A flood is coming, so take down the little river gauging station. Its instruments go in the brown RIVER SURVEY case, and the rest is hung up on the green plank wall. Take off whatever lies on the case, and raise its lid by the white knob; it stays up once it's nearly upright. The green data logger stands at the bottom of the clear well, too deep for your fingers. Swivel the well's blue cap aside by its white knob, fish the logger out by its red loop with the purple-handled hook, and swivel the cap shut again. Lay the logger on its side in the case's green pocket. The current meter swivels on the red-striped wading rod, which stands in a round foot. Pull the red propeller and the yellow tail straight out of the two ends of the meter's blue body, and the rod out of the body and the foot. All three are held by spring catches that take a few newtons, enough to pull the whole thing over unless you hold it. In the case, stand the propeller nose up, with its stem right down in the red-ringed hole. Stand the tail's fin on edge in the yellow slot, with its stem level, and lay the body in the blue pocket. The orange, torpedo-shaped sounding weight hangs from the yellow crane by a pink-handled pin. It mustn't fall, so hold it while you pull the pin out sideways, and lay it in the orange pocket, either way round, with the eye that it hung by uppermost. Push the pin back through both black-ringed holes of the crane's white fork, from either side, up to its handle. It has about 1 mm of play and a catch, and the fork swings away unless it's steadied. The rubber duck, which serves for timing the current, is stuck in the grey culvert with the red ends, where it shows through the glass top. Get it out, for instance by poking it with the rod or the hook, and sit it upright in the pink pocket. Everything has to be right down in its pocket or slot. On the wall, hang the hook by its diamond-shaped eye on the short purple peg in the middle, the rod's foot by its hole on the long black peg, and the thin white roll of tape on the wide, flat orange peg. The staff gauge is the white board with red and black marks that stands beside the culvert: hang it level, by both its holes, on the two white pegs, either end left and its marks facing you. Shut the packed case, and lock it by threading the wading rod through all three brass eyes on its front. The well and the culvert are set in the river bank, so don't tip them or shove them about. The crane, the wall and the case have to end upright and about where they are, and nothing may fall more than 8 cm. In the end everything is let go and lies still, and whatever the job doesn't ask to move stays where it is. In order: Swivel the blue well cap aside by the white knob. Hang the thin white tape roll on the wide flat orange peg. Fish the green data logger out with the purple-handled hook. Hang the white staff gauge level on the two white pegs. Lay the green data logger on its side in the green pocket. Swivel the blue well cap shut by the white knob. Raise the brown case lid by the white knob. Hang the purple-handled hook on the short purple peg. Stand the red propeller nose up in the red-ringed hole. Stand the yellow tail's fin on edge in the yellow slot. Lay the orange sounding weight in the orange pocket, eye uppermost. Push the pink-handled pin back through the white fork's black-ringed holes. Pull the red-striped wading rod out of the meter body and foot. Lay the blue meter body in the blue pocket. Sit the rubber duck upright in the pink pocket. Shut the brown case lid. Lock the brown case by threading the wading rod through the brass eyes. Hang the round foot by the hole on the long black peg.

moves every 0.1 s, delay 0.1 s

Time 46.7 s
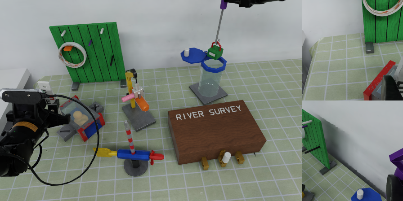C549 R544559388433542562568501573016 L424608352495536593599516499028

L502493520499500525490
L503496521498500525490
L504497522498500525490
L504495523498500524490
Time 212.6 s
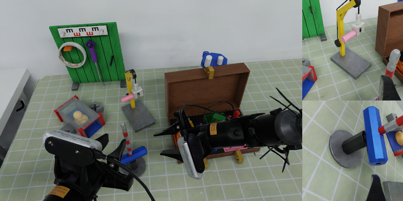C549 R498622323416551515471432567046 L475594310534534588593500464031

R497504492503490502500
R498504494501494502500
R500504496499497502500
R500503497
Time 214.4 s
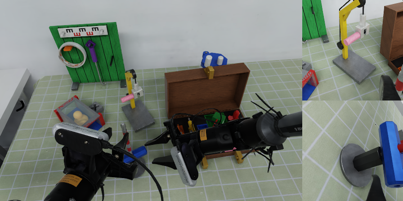C549 R491627320413548507467431564046 L476597316533534588594501465031

R480508505 L508499512
R484506505 L505497507
R489503505 L503496503
R494501504 L502496502
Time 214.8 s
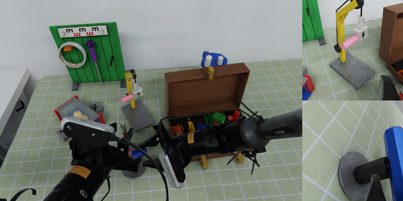C549 R485631320413548507467431564046 L478598320534533588593501464031

R497499504 L502497502
R497499504 L502497502
R497499504 L502497502499500499469
R497499504 L501498501500500500469
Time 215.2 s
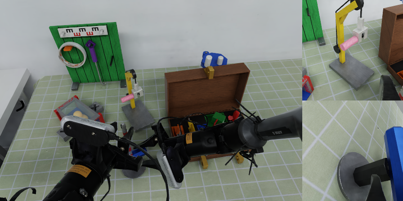C549 R485631320413548507467431564046 L479598320534533588593499464018

R498499503 L501499501500500500482
L499500500500500500491
L499500500500500500491
L499500500500500500491
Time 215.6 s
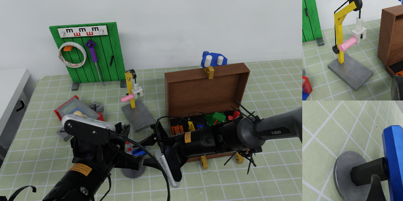C549 R484631321413548508467430564046 L479598320534533588593499464010

R500500500500500501460
R500500500500500501460
R500499500500499501469
R501500499499499500477
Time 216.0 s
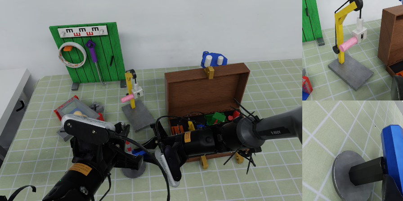C549 R484630321413548509468430563024 L479598320534533588593499464010

R501500499499499500476
R500500499499499500476
L501497499
L501495499
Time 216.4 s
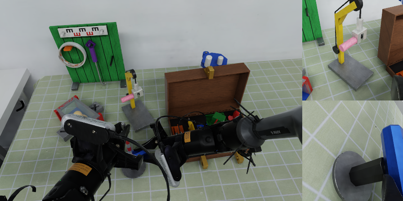C549 R484630321413548508467430563024 L479598320534534588593499464010

L501492499
L501489500
L501485500
L501482501
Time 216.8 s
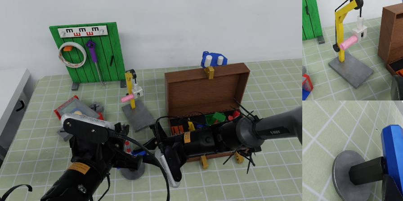C549 R484630320412547506467430563024 L478597320534536587593499464010

R501501502 L501482501
R502502503 L502481502503500498491
R503503504 L502479502503500498491
R504503504 L502477502503500498491
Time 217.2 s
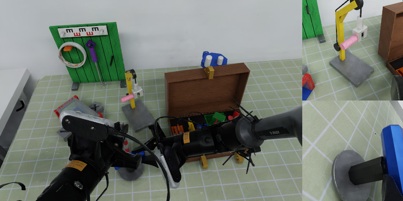C549 R483630320412547506467430563024 L478596319534537587593500464011

R503502503 L502482502503500498490
R501500500 L501487501
L501487501
L501488501
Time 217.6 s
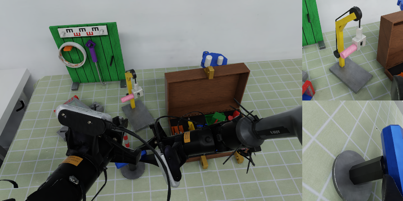C549 R484630321413548507466430563024 L479592320534535587593500464011

L501490500
L501493500
L501494500
L501494501
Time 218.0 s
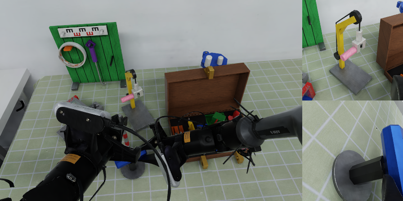C549 R484630321413548507466430563024 L478590320534535587593499464011

L501494501
L501495501
L501496500
L501497500
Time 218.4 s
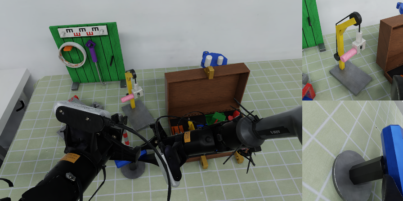C549 R484630321413548507467430563024 L479590320534534587593500464011

L501497500
L500498501
hold
hold
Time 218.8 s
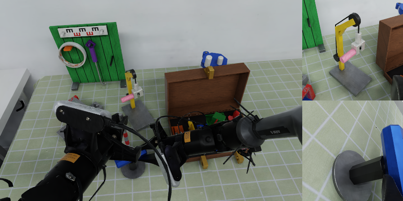C549 R484630321413548507467430563024 L479589320535534587593500463011

hold
L500492501
L500485501
L500476500
L501471499
L502474498
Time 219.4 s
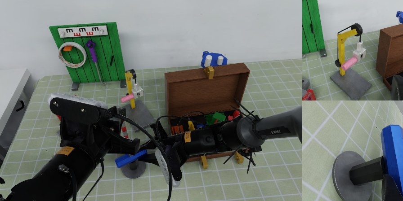C549 R484630321413548507467430563024 L478583321533532589594498465011

L502479497499502502490
R500497500499502501490 L503491496498502502490
R500494501498504501490 L503500496498503502490
R501494503496509501490 L503505497498502502490
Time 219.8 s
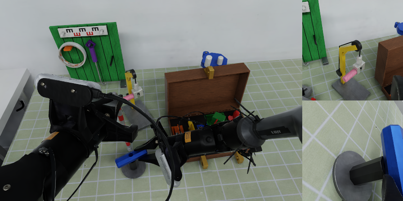C549 R485630321413548508468431565024 L478574321533532589594498466011

R501493505494514502490 L502506498499502502490
R502493507492519503490 L503506498499502502490
R503494508491522503490 L503506498499502502490
R506493510492523503490 L502506498499502502490
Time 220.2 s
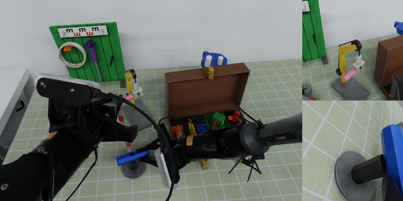C549 R486630321415549519480437575024 L478574320533532589594498466011

R508493511492524503490 L502506498
R510492512492524504490 L502505499
R511491512492523504490 L501505499
R513489512493523505490 L500504499
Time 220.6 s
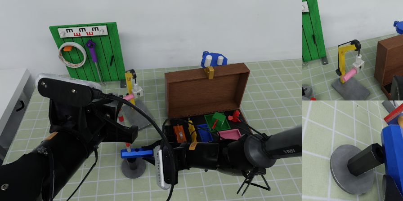C549 R490631323421551535502445584024 L479575320534532588594499465011

R513486512494523505490 L500503500
R515484512494523506490 L500502500
R516483513494523506490
R517483513494523507490
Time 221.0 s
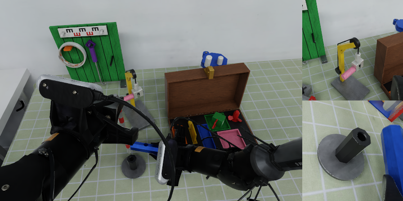C549 R495630325430553547522452585024 L479575320534533588593499464011

R518484513494523507490
R520485513494523507490
R521485512494523507490
R522485512494523507490
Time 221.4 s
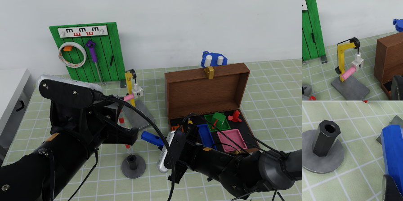C549 R503628327441555560545461580024 L479575320534533588593499464011

R523486511494522508490
R523487511494522508490 L504493513499498495490
R524488510494522508490 L509486525499496490490
R521488509495520508490 L511478535499495486490
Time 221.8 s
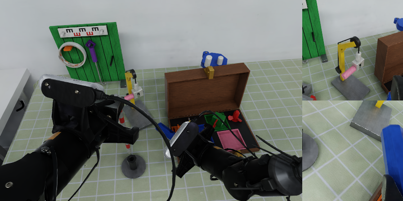C549 R512627330456557569569472567024 L479576323533534588594496466011

R519489509496518507490 L511472539500494484490
R517490508497516507490 L510471540500494484490
R516490507497514506490 L505473541501494484490
R516491507497514506490 L501475542501495485490
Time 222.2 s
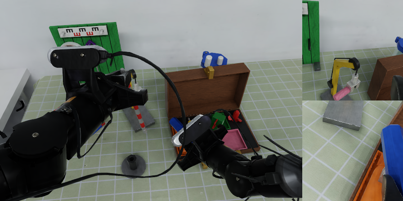C549 R519626331465559573581479555024 L482570334532531590595482473011

R516491507497514506490 L497476542501495485490
R510492506498510505490 L498480529501497489490
R510492506498510505490 L494481528502496490490
R512492506498511506490 L490481532502495491490
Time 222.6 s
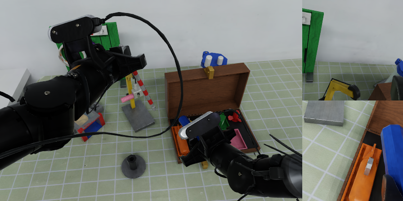C549 R524626332473562574588486545024 L481566346530527591593469479011

R514491507497513507490 L486479538502494489490
R510491507499510505490 L489482528502496492490
R511492506499510505490 L486484527502496492490
R512492506498511505490 L482486530501496492490
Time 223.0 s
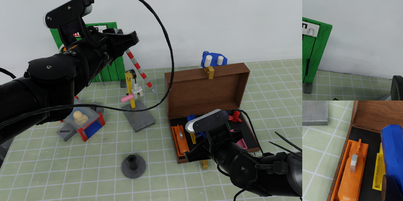C549 R528627332479564574594492533024 L477563358526525593591461485011

R514492506497514506490 L478486535501495491490
R510492505499510505490 L483487525502496494490
R507495505499509505490 L481490524501497495490
R506498506500508505490 L476492526501496495490
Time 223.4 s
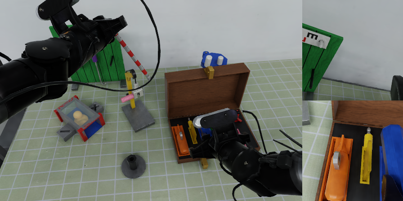C549 R533627331486567573597496523024 L471562366523524594589455490011

R508501506499509505490 L471493530500496494491
R506500505500507504490 L479493522500497495490
R504507505500505502490 L476495519500497496490
R502513504501503501490 L472497519499497496490
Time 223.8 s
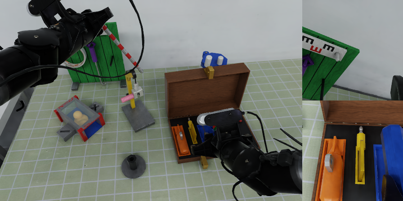C549 R535628332488568573599500516024 L463564375520525595587451494011

R502517505 L466500521498497496490
R501510506 L474497515499498496490
R499507506503501501490 L472497512499498496490
R499507506503501501490 L468496511498498497490
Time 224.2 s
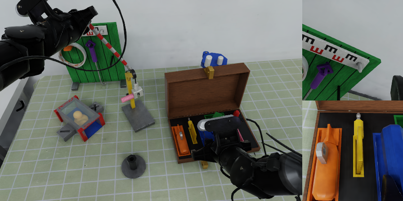C549 R536635331489569572599501515024 L453567381518528594585448500011

R499509506503501500490 L462498512497497497490
R499506506503500500490 L471497508498497498490
R498500506503500500490 L470497506498497498490
R498496506503500501490 L466496505498497498490
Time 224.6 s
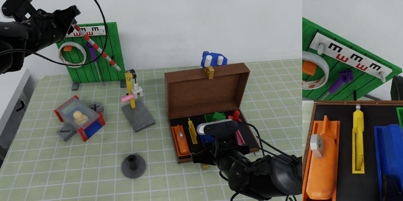C549 R536638331489569572599500514024 L443569384516532593584446504011

R499495506503500501490 L460497506497497497490
R499495506503500501490 L468495504498497498490
R499495506503501500490 L468497503497497498490
R499496505 L465498503497497498490
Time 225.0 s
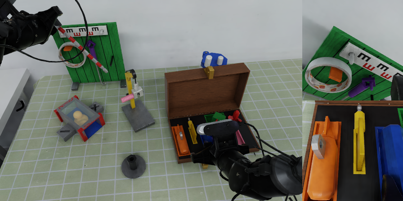C549 R536638331489568572599501515024 L432571385514537592583445509011

R499497504 L460500503496496497490
R498497503 L468498502498497498490
R497498502 L469500502497497498491
R498498502 L467503502496497498490
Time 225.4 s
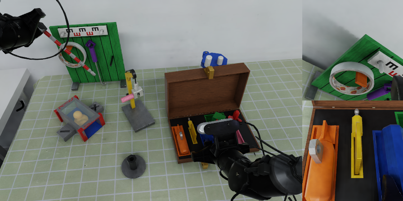C549 R536637332490567573599500514024 L421574386512542590581443516011

L461506502495496498490
L469503501496496498490
L471506502496497498491
L471509503495497498490
